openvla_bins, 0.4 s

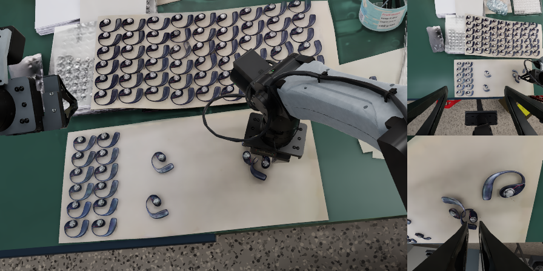R 125 39 725, 0 49 87, 97 22 -12, 21. L -236 -39 536, 17 -8 98, 98 -12 -18, 98. Camera 732, -20 -39 -90

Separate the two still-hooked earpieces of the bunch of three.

128 128 128 129 128 130 52 128 128 128 128 128 128 255
